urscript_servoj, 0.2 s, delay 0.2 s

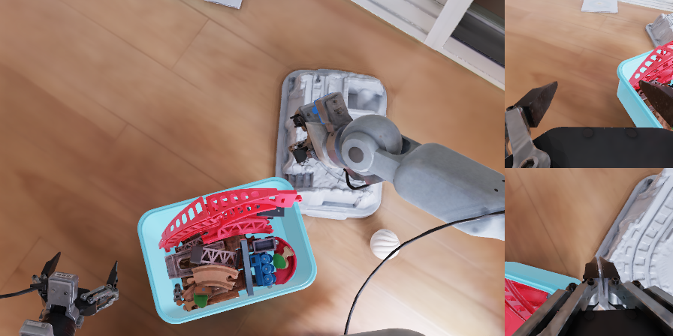R joints -28 52 -38 88 88 -40 27, 467 -75 133, 27 33 -90, 35 -91 -22, 5. L joints 118 -61 -48 -115 -24 8 18, 294 320 226, 77 -24 -59, -29 -96 2, 101. Camera 117 53 1445, 24 -3 -97, -14 -99 0
servoj([-0.4841, 0.9054, -0.6660, 1.5408, 1.5385, -0.7042, 0.4729]) # right
rq_move(243) # right
servoj([2.0653, -1.0630, -0.8443, -2.0039, -0.4239, 0.1462, 0.3129]) # left
rq_move(0) # left

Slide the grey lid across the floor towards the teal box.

servoj([-0.3957, 0.9434, -0.7544, 1.4585, 1.6060, -0.7255, 0.4459]) # right
rq_move(245) # right
